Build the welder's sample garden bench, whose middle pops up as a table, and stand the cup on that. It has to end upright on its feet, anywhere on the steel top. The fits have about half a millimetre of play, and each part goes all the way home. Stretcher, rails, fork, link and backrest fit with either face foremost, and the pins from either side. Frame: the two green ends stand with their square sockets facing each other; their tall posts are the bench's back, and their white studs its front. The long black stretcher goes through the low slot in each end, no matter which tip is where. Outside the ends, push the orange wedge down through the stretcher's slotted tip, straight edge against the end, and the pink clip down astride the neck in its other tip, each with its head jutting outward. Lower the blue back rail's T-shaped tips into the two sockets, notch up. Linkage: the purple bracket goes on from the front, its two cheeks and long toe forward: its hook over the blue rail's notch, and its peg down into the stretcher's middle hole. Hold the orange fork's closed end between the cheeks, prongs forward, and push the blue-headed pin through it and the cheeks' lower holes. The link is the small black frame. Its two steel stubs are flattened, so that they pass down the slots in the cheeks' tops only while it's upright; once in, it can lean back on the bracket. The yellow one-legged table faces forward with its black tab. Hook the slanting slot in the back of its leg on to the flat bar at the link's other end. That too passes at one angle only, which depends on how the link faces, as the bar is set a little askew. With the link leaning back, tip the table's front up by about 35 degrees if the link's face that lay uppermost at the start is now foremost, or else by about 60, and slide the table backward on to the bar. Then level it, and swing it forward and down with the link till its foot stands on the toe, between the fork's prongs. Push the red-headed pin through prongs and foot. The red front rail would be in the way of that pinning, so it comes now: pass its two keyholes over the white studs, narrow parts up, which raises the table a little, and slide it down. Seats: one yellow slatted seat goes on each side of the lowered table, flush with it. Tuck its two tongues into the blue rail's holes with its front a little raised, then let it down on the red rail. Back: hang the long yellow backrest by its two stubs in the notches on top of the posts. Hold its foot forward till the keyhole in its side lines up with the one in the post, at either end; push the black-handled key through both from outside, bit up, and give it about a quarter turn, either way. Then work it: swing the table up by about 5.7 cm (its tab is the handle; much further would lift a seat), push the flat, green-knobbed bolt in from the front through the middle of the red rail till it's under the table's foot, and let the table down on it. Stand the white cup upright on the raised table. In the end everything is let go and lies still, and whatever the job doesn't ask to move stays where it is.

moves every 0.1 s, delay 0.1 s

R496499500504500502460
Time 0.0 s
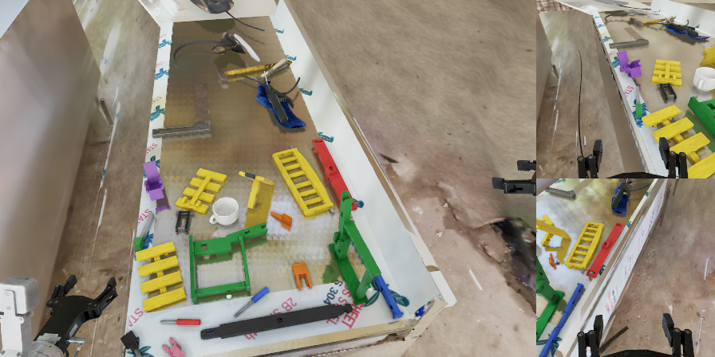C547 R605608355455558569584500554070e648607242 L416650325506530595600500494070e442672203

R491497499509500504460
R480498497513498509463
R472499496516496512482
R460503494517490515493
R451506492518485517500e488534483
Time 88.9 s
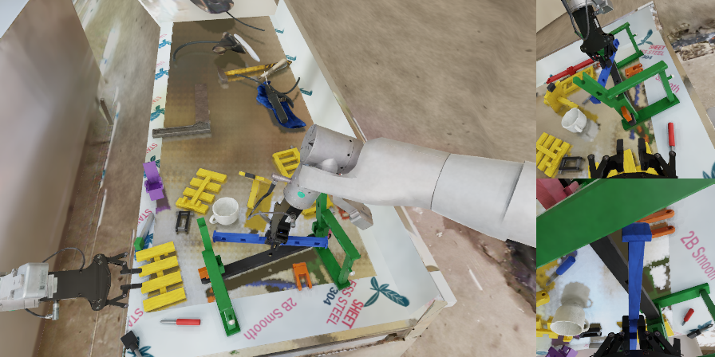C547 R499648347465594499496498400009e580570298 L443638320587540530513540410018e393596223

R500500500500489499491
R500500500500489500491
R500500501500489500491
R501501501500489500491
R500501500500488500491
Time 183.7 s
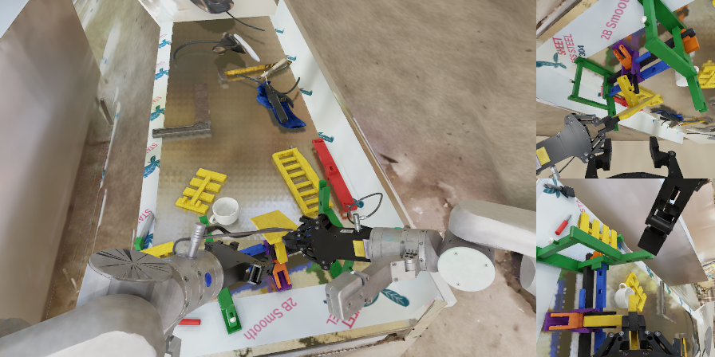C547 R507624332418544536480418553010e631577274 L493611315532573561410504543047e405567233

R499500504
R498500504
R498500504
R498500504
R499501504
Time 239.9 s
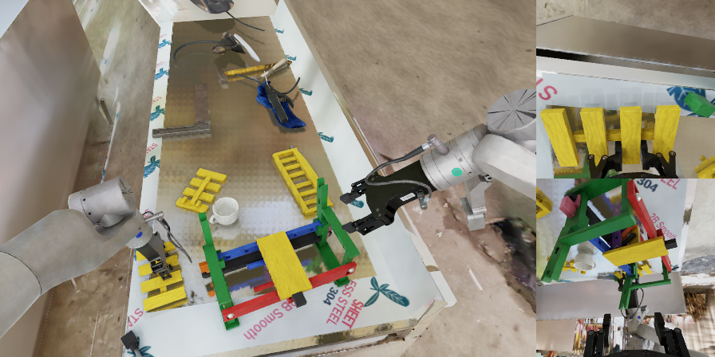C547 R531612336433574508491503400051e629577276 L444669344513598513465492593021e416580262

L499483501
L499482501
L499488502
L499495501
hold
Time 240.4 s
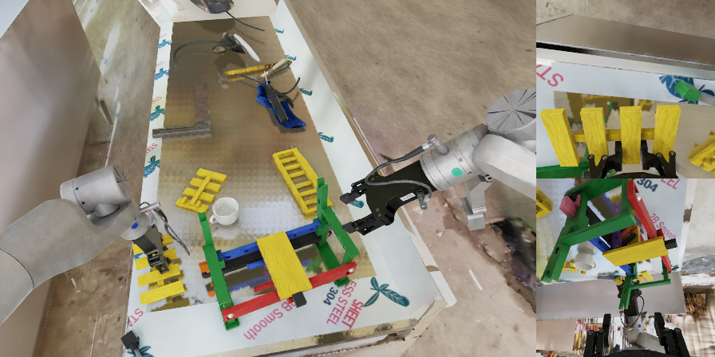C547 R531612336433574508491503400051e629577276 L444662344514598513465492594021e416577261

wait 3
L503494496
L506488492499500500490
L510478487
L513472484
L519464479499500499490
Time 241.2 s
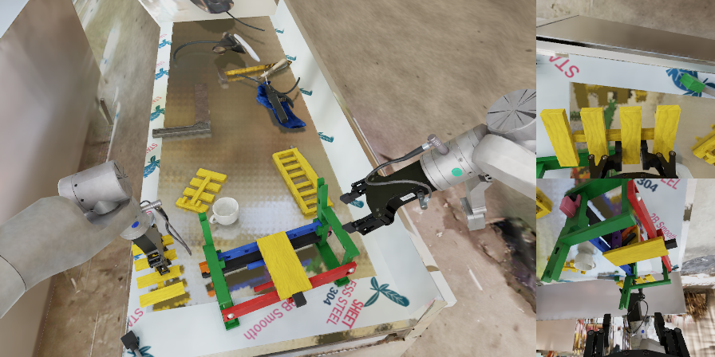C547 R531612336433574508491503400051e629577276 L446656340513598512465493593021e416574258

L523460476
L528454475499501498490
L532452472
L536453474499501499490
L540455474498501499490
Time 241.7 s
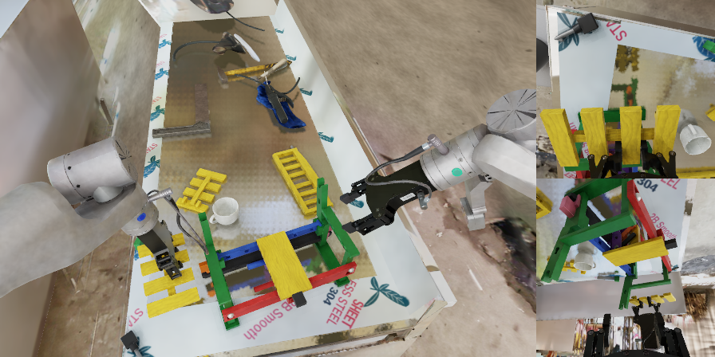C547 R531612336433574508491503400051e629577276 L459635326515598509464497593021e417563251

L547462480498501499490e527470495
L554468484497501499490e536469500
L555489498497500501490
L557507510497500500490
L548527518496501499490
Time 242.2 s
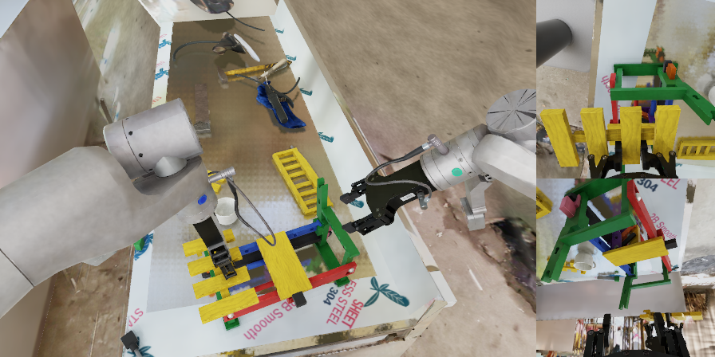C547 R531612336433574508491503400051e629577276 L485622319518598503464503593021e431553252

L538535523496501499490e539509533
L524539522496500499490e532511526
L511538521
L498533513
L492528504
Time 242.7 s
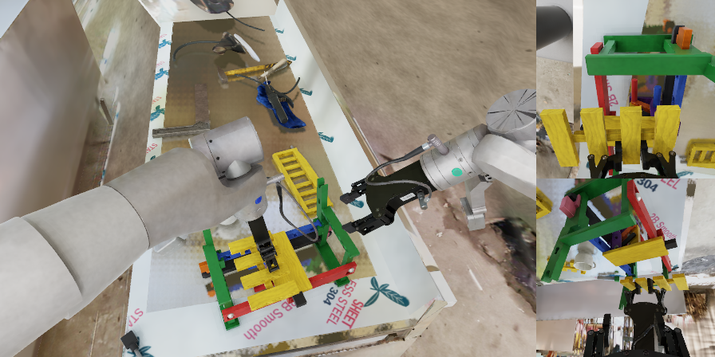C547 R531612336433574508491503400051e629577276 L499638330519598498465508593021e444558266

L488520500
L488516497
L493508498
L498503499
hold
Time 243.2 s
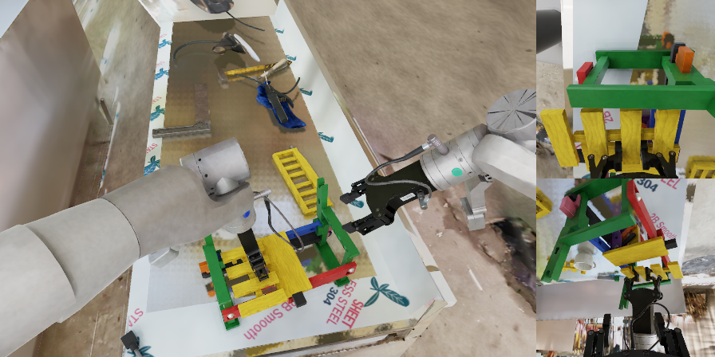C547 R531612336433574508491503400051e629577276 L495646330519598498465509593021e441562268

hold
L500501501
L499502500
L498502500
L497503500
L497503500
L497503499
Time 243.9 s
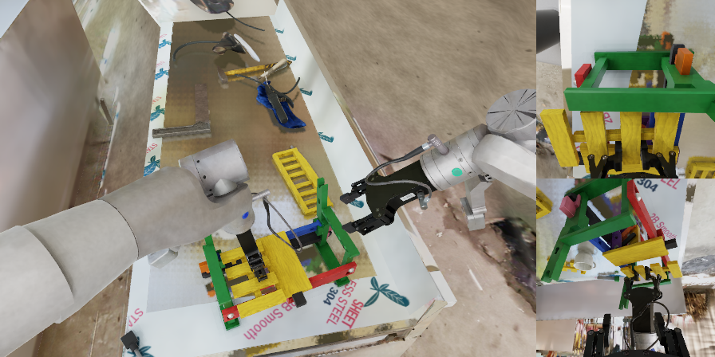C547 R531612336433574508491503400051e629577276 L494647330519598498465509593021e440562268

L497503499
L497503499
L498504500
L499504500
L499505500
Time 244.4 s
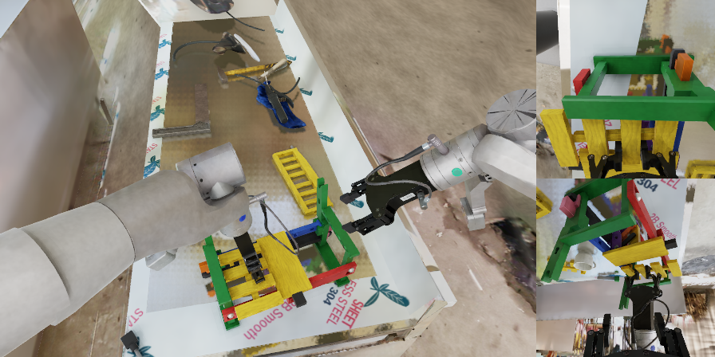C547 R531612336433574508491503400051e629577276 L493648330519598498465509593021e439563268

L499505499
L500505499
L500504499
L500503500e496506502
Le496505502
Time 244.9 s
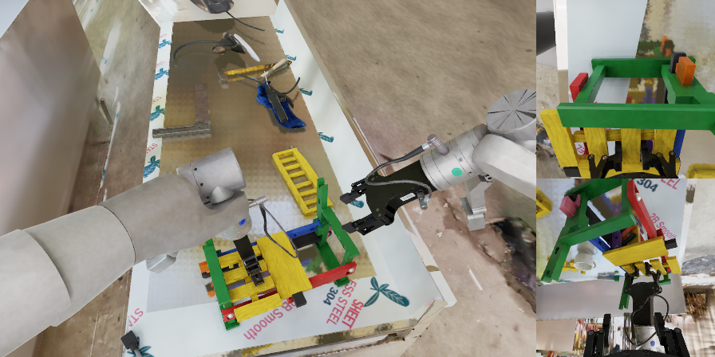C547 R531612336433574508491503400051e629577276 L493650330519598498465508593021e439564268

hold
hold
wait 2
L500500500499499500490
L499500500
L499500502
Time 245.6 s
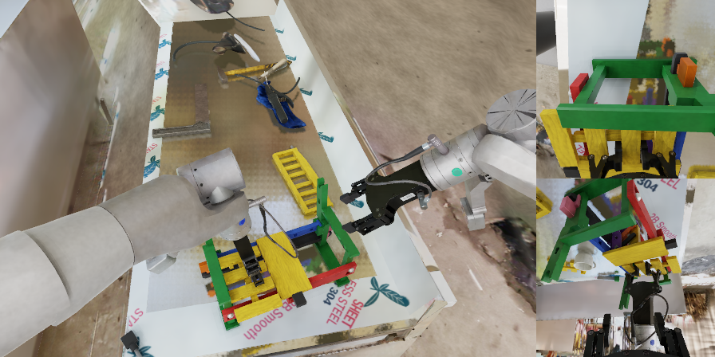C547 R531612336433574508491503400051e629577276 L493651329519598498465509593021e438565269

L499500503
L498500504
L498500504
L498500505
L498501505
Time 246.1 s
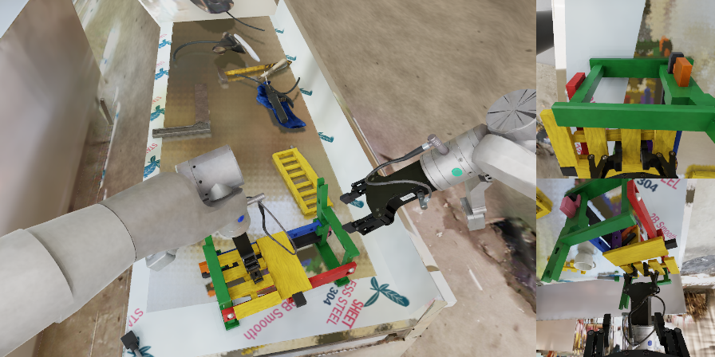C547 R531612336433574508491503400051e629577276 L492650331519598497465510593021e438565269

L498501504
L498501504
L498500504
L498500504
L499501503501500501490
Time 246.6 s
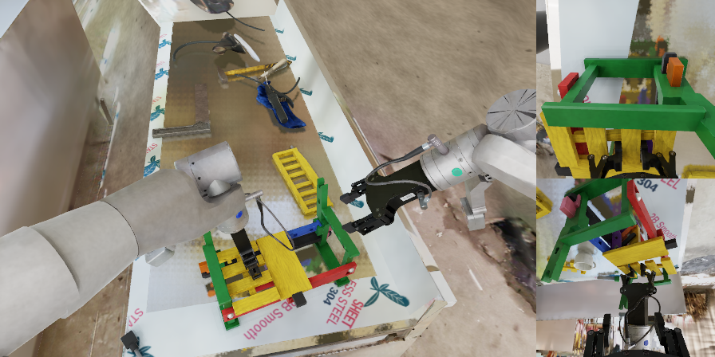C547 R531612336433574508491503400051e629577276 L491650333519598497465510593021e439566270

L499503501503500502490
L500503500504500502490
L500502499503500501490
L500502499503500501490
L500503499504500502490
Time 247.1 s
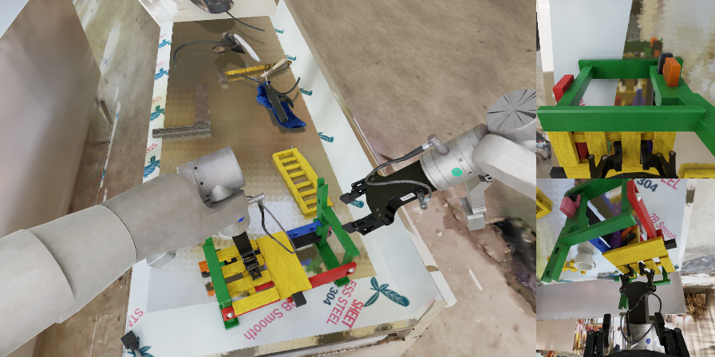C547 R531612336433574508491503400051e629577276 L491651333517599502464505593021e438565269

L500502499
hold
hold
hold
L500501499500500500514
L500501499500500500508
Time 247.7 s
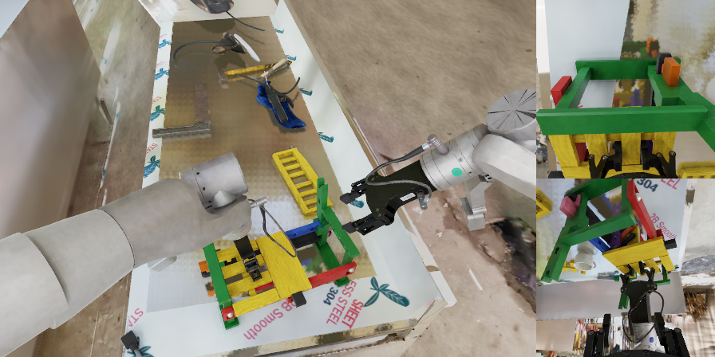C547 R531612336433574508491503400051e629577276 L491652333516599505464501593021e437565269

L500500500500500500506
hold
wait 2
L499494501
L498488501
L497481502
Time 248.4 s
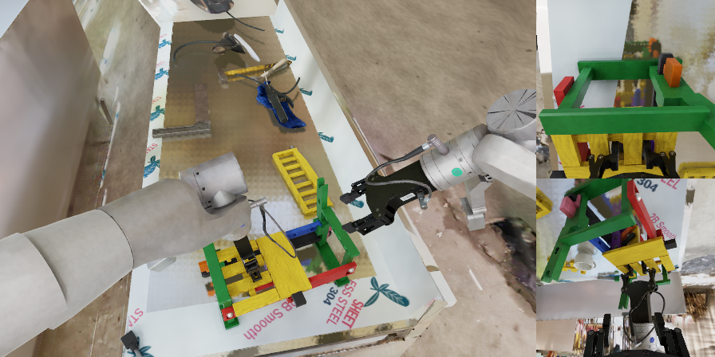C547 R531612336433574508491503400051e629577276 L491651333516599505464501593029e437565268

L497478503501499499500
L497479517504496494531
L496481530506492490531
L491488543509487487520
L488495550510484486505
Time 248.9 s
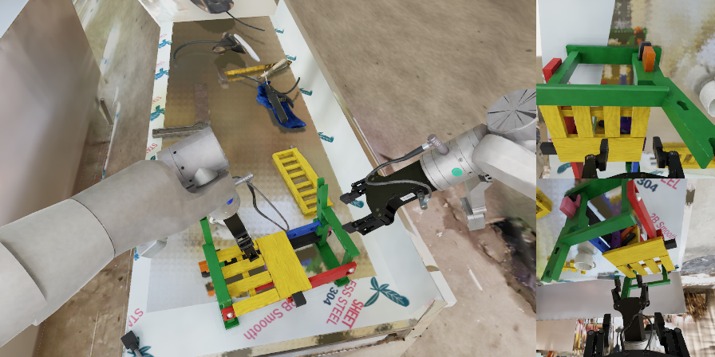C547 R531612336433574508491503400051e629577276 L489641342524596513457499590057e434565267

L478504551510481486500
L472509551510480486500
L465515545508479489500e484523502
L462518541507479491500e487521501
L459520534506480493500
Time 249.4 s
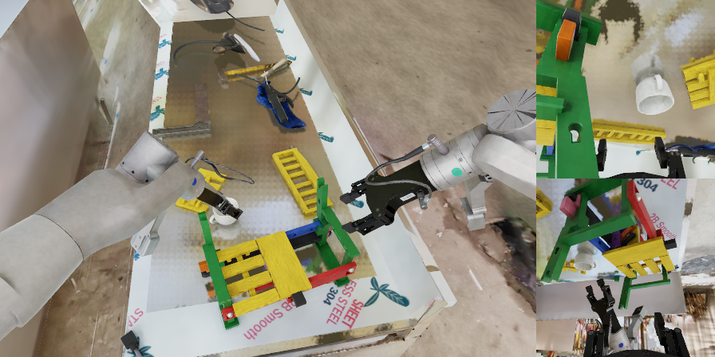C547 R531612336433574508491503400051e629577276 L478643365536585538430497571060e425576268

L457523529504481494500
L461522521503484495500
L464521517503485496500
L470518512502488497500
L475516509501490498500
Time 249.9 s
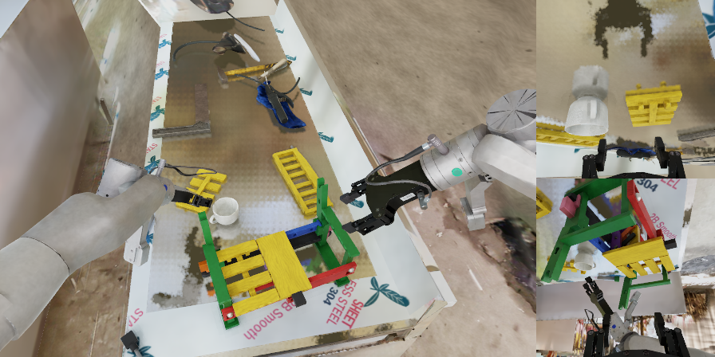C547 R531612336433574508491503400051e629577276 L456654380527578557410499543060e419586268

L480512507501492499500
L485510504501494499500
L492505502501497499500
L498501501
hold
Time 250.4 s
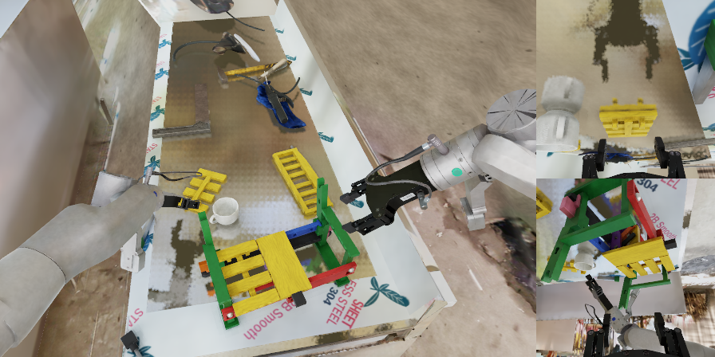C547 R531612336433574508491503400051e629577276 L448660382522577560406500534060e418590268

hold
L502503504
L503508508
L505511509
L505511509
L504509507
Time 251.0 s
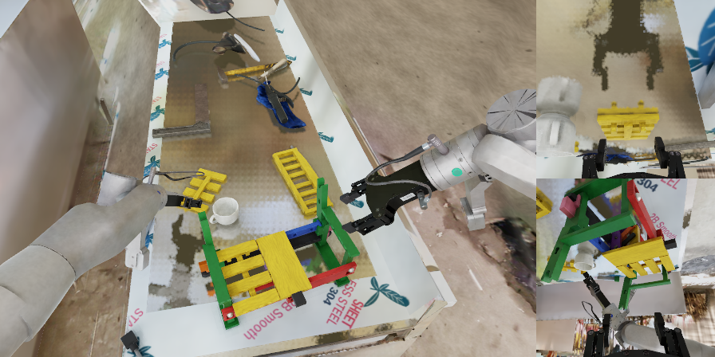C547 R531612336433574508491503400051e629577276 L449662385522576561406501533060e420592270

L503508506
L502508505
L503508505
L503508505
L503507506
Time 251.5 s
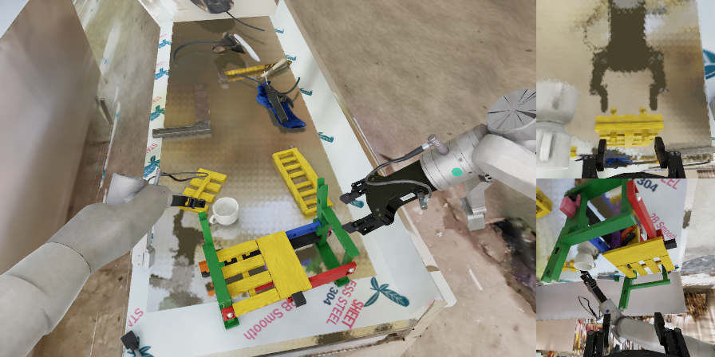C547 R531612336433574508491503400051e629577276 L450666388522576561406501533060e423595273

L502504504500500501460
L501502501500500501460
L500500500500501500460
L500500500500501500460
L500500500500500500460
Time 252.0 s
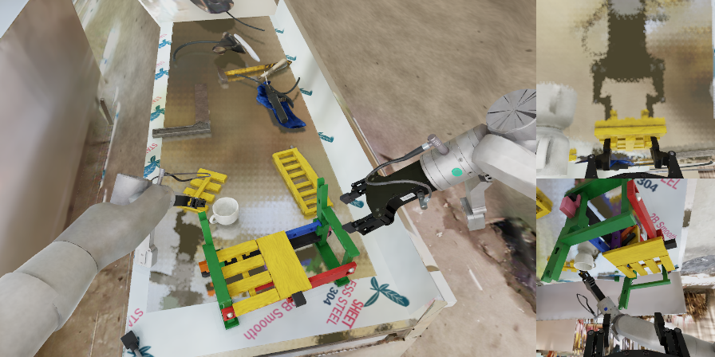C547 R531612336433574508491503400051e629577276 L451667389522576561406500534048e425596274

L500498500
L501495500
L501492500
L500489501
L500486501
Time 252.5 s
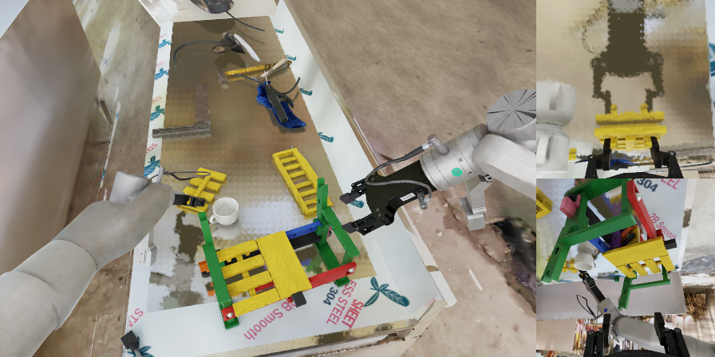C547 R531612336433574508491503400051e629577276 L451666389522577560406500534048e425595274

L501484500
L501489500
L501495500
hold
hold
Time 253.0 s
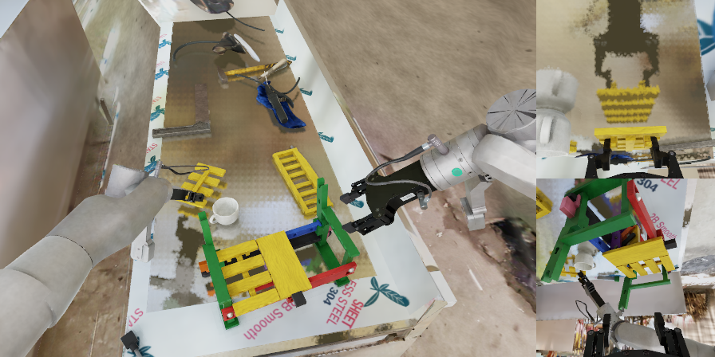C547 R531612336433574508491503400051e629577276 L451662389522577561406500534048e425593273

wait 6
R494498505502501503478 L503494497499500497490
R489495510505502506478 L505488494498500494490
R483495515507503510486 L508477491497500490490
R479495519507503512500 L511471488496500487490
R477496521507504513500 L515463484496500483490
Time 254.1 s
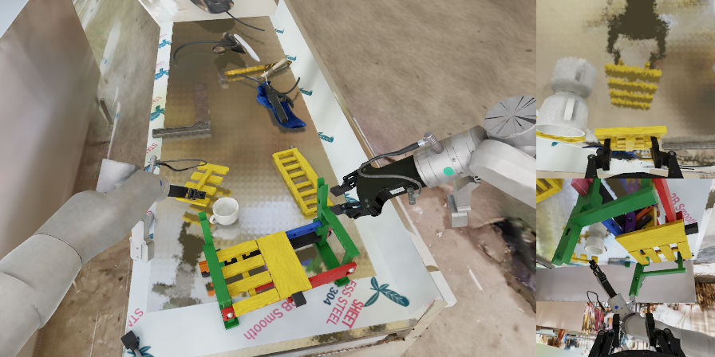C547 R525609342426565517486510401030e630579277 L454656386531576557407512534048e422591271

R476494523508505514500 L518459480496500480490
R478496519507504512500 L522454476495500476490
R481497516506504511500 L525451473494500473490
R485497512504503509500 L527451470495500472490
R488499508503502506500 L528453469495500472490
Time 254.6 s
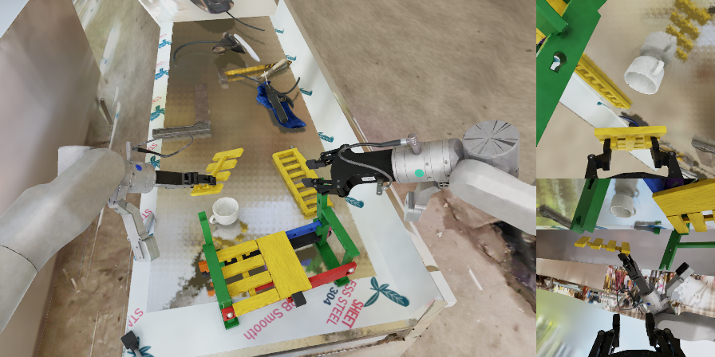C547 R515605353416544532474519405030e629584279 L466633373561561550421554530048e414589263

R493500504502501503500 L530458465495501472490
R496501499 L531461464495501472490
R498500499 L530469464495502473490e483505477
R498499499 L530476465495503475490
L527484467496502479490
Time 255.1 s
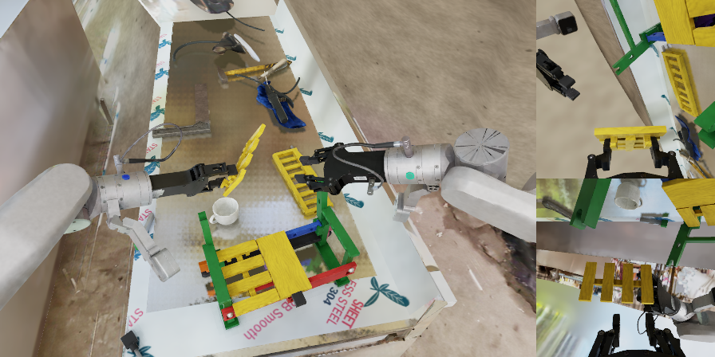C547 R513605355415540534472520406030e628586281 L483612356586526545460588525048e404591252

L526487469497502481490
L523493472497503483490
L519495476498503486490
L514500482498502490490
L512502486498501492490
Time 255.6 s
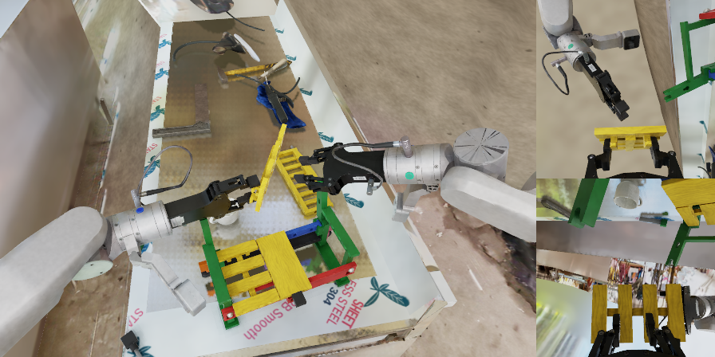C547 R512605355415540534472520406030e628586281 L494605343591501541488597523048e400595246

L507503493499500496490
L502503497
hold
hold
hold
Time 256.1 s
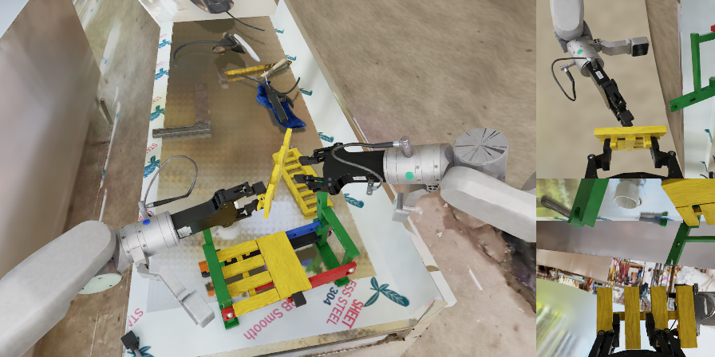C547 R512605355415540534472520406030e628586281 L497606340591496540495598521048e399597245

hold
R496502501
R491504503
R488505504
R488505504
R490505504
R492505503
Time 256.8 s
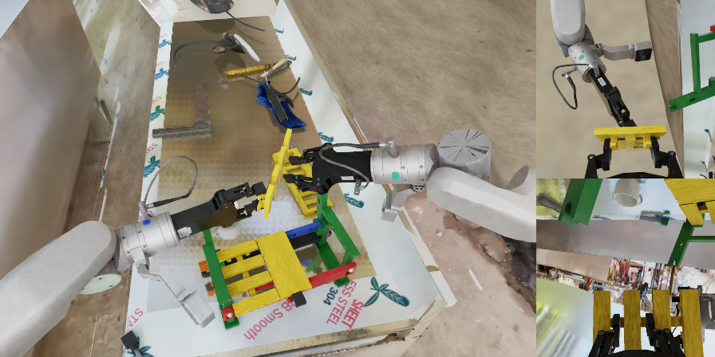C547 R508606356414539534472520406030e625585283 L497606340591496540495598521048e399597245

R493505503
R494505503
R496504503
R496504503
R495505503
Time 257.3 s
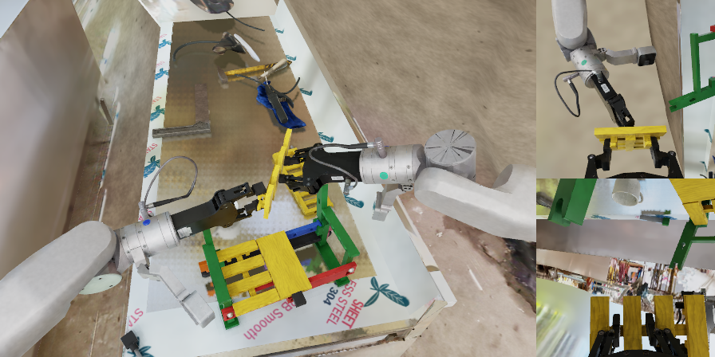C547 R504607357414539534472520406030e623585286 L497606340591496540495598521048e399597245

R495505502
R497504501499500500470
R500502501500500500470
R501502500500500500479
R501502500500500500479
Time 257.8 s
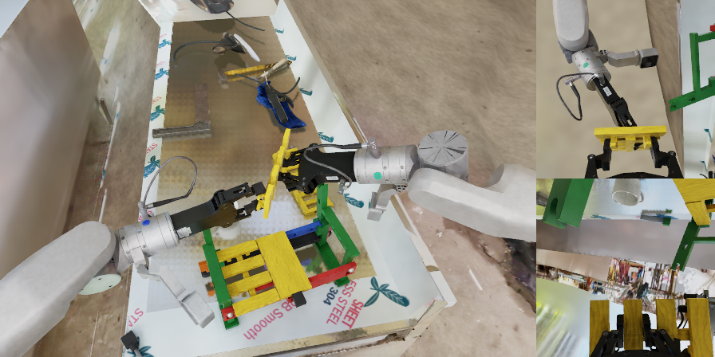C547 R503608358414539534472520406021e621586287 L497606340591496540495598521048e399597244

R501502500500500499479
hold
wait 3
L500500500500500499520
L500500500500500499520
L500499500500500500517
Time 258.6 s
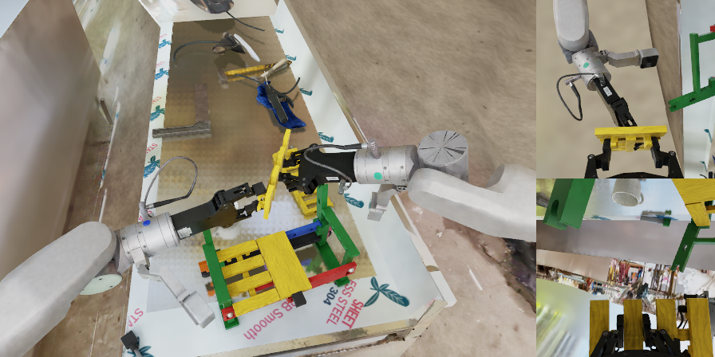C547 R503609358415540534472520406021e621585287 L497606340591495540496598522056e399597244

R499497500
R499497500
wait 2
L491501497
L483502494
L477501491504502505500
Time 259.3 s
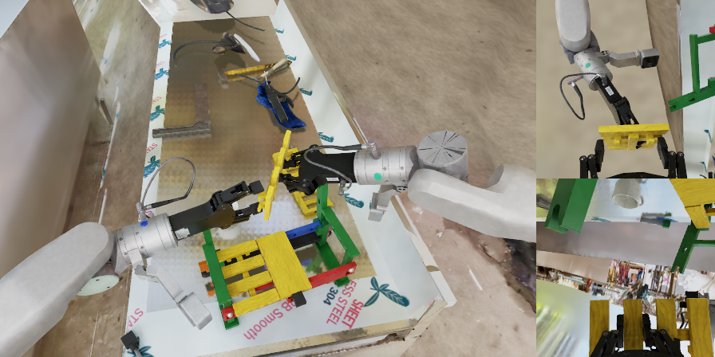C547 R503609358415540534472520406021e621585287 L495606339592495540496598521066e399597244

L476502489507504510500
L480500494513506516500
L487499496517509521500
L492498497519511524500
L494498498521512526500
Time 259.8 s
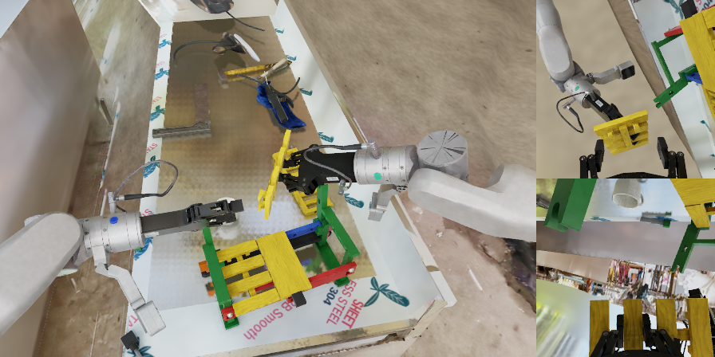C547 R503609358415540534472520406021e621585287 L486609333595516529473586543066e398595241

R500496503497503501490 L494498498521512526500
R499492505493506501490 L494497498521512526500
R499491508490510501490 L495497498520511526500
R499490509488513501490 L496497497519511525500
R499492507484515501490 L497498496517511521500
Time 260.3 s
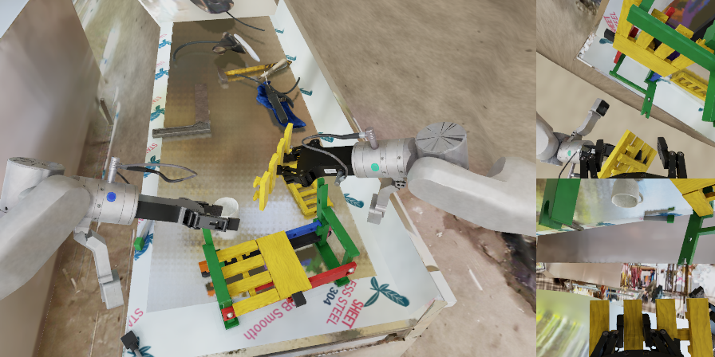C547 R503606361418543538461508408021e619584288 L483610332583552521453544576066e401587245

R500493506481517501490 L497499496515510519500e507476497
R500496503478520500490 L497500497512507517500e506478496
R500497502476522500490 L497499497511506515500
R500499499475522500490 L499500497508506511500
R501500498475522500490 L499500498506504508500
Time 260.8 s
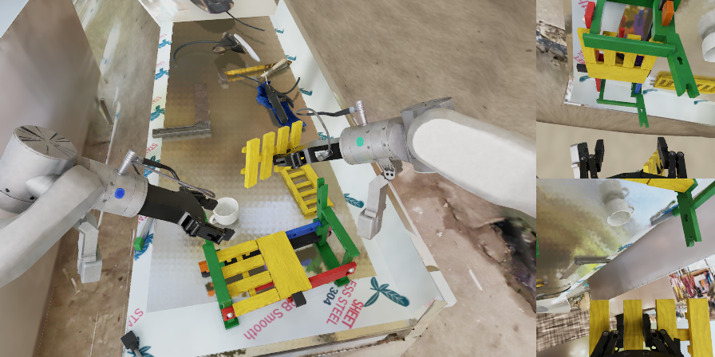C547 R504605362433560544431472433021e613579291 L480610331567570525456510589066e404578244

R502504496476522500490 L500500499503502504500
R503506495476522500490
R504510493475522499490
R504511492475523499490
R504514489475523499490
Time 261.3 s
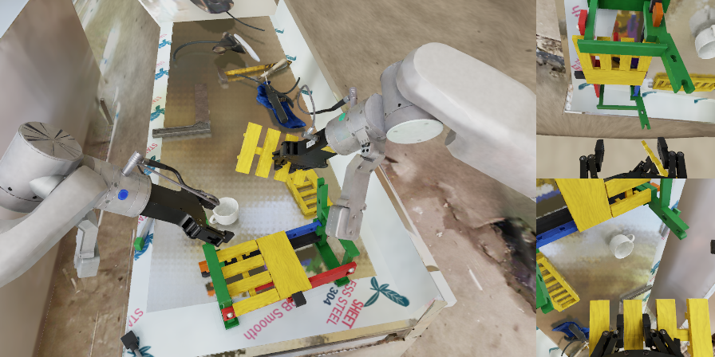C547 R505608359450579535414451486021e603572293 L480610330564573526458504591066e404577244

R505516486475523500490
R505519484474523500490
R506521482474523500490e489492500
R506525479474523499490e493492499
R509524479475523498490
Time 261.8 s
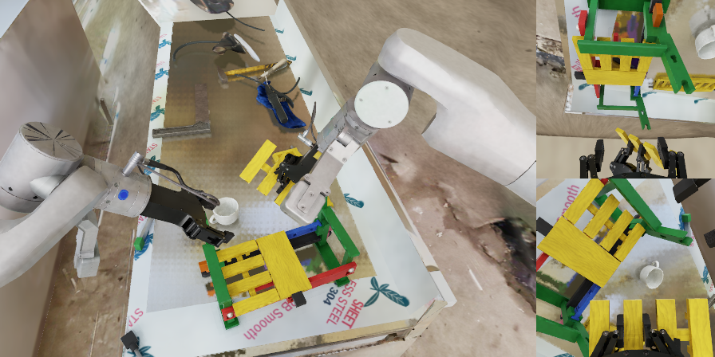C547 R507617349459591511421459546021e597570295 L480610330564573526458504591066e404577244

R507526476475522500490
R508531475474522500490
R509532473475521500490e508502498
R509532473477519500490e511501496
R514531478482516498490
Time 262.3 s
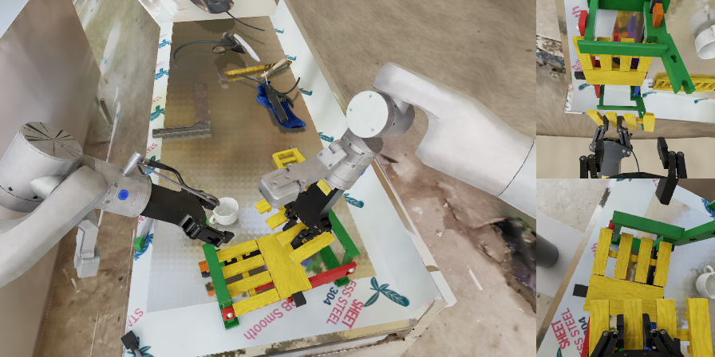C547 R509630336458589485449490585021e599572295 L480610330563573526458504591066e404577244

R514531480484514499490
R517530489489509499490
R519526498494505499490
R516519503498502500490e507500497
R514515504e503497497
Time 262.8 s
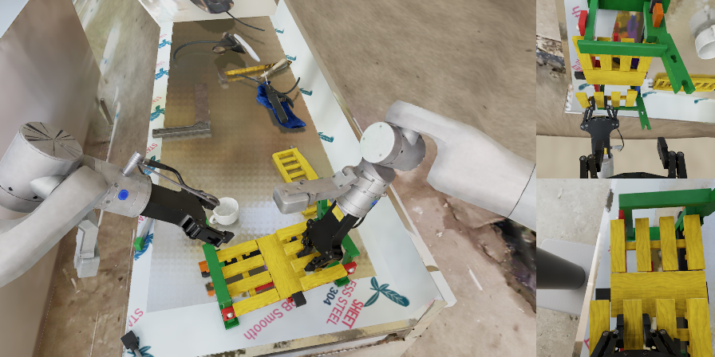C547 R516641330455586476464508593021e605576294 L480610330563573526458504591066e404577244

R510507504
R504502502
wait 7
R501500501
R503499503500500499490
R503500502
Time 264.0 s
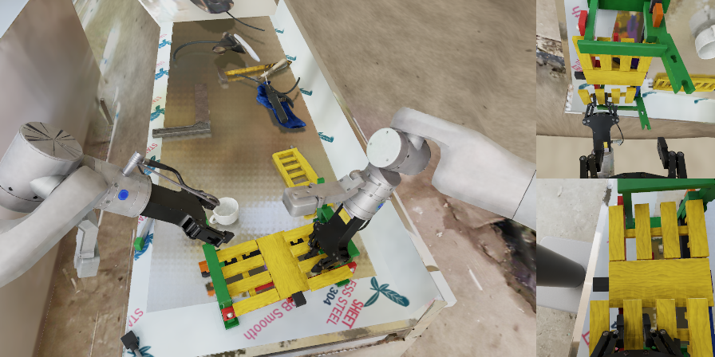C547 R519645331455586476465508593021e606575294 L480610330563573526458504591066e404577244

R501500501
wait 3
R500501500
R501502501
R502502501
R503503501e496492499
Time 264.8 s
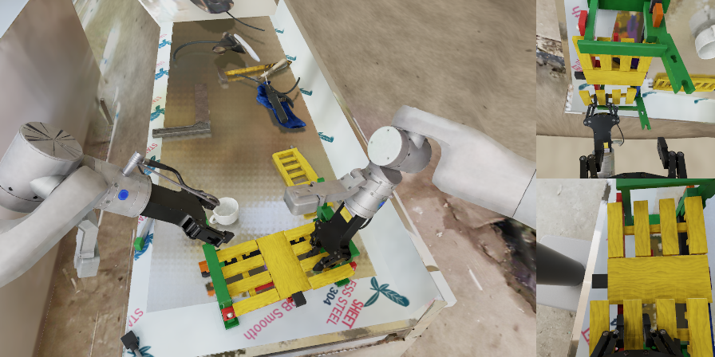C547 R520645332456586476465508593021e605575294 L480610330563573526458504591066e404577244

R503503501e496491498
R503502503
R502501503
R501503502
R500504501
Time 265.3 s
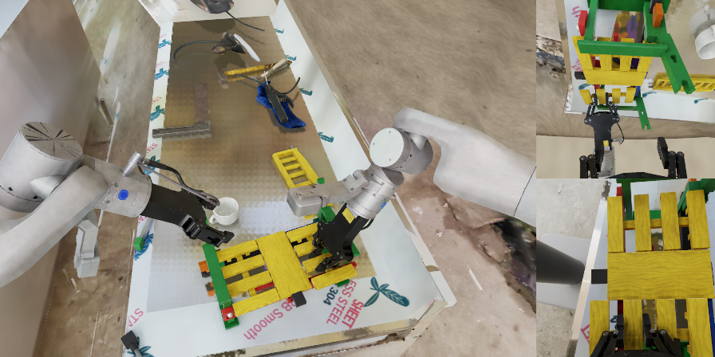C547 R521646332456586475464508593021e605573293 L480610330563573526458504591066e404577244

R500505500
R500505500e495494500
R500505500e495493500
R501504501
R500503500
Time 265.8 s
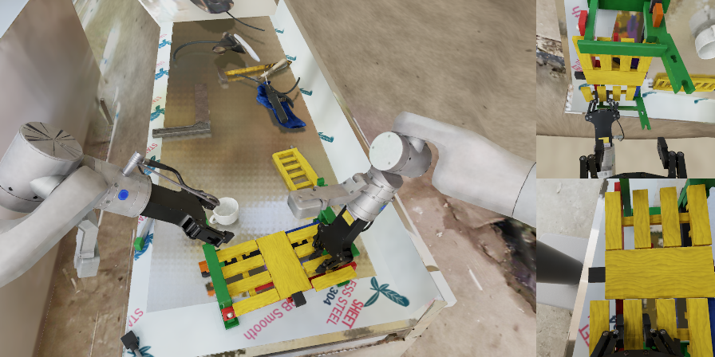C547 R522649333456586476465508593021e604572293 L480610330563573526458504591066e404577244

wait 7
R499500501
R499500503
R499500504
R498500504
R498499504
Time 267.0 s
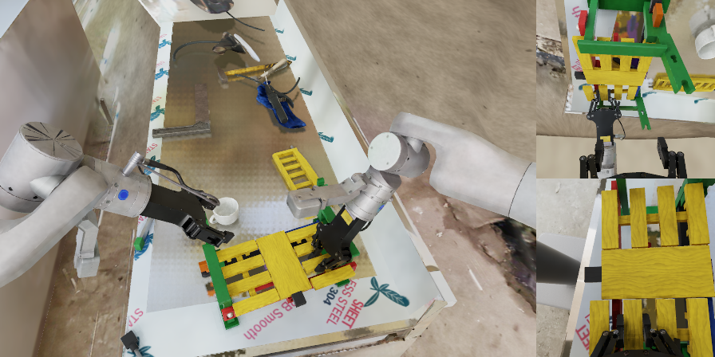C547 R521649334456586476465508593021e603572294 L480610330563573526458504591066e404577244

R498499504e492496501
R498499504e492496501
R499499505
R499499505
R498499505
